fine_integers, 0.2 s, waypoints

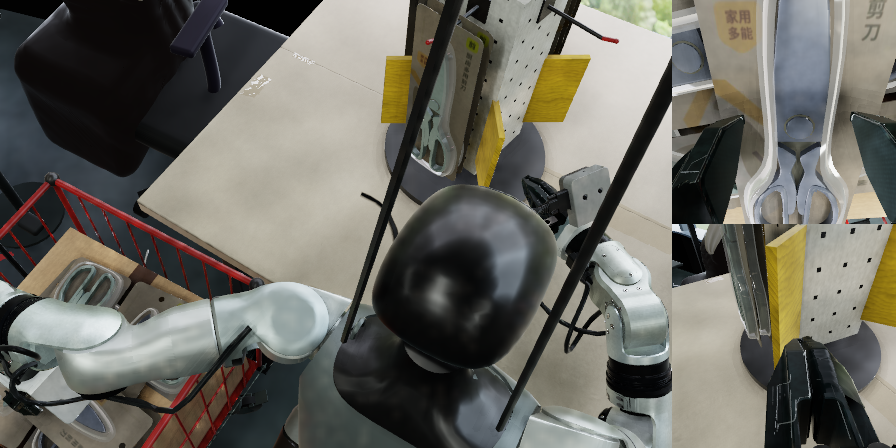R 322 9 170, 54 82 -18, 83 -55 -1, 0. L -163 416 9, 1 0 -100, -100 7 -1, 59. Camera -213 -34 870, 44 27 -86, 52 -86 0
32186,852,17045,-17941,-9544,-14902,0,-16339,41556,935,-21380,22902,-115,5868

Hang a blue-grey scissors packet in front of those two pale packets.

32188,763,16997,-17907,-9622,-14834,0,-16411,41536,193,-21367,22963,-241,5956
